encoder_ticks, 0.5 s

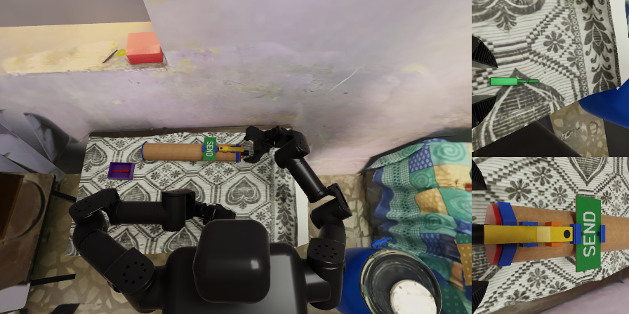R joints -39 -26 37 -89 10 36 76, 509 -60 68, 4 64 -77, 100 -6 0, 94. L joints -65 54 -94 -147 35 56 -27, 186 14 53, -17 -50 -85, -95 31 0, 33. Camera 72 -13 1153, 35 -1 -94, -4 -100 -1
1606,1750,2470,1030,2158,2454,2916,94,1306,2660,983,380,2441,2682,1741,33

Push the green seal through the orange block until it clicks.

1608,1792,2492,1083,2171,2430,2881,94,1353,2609,961,424,2422,2683,1793,32
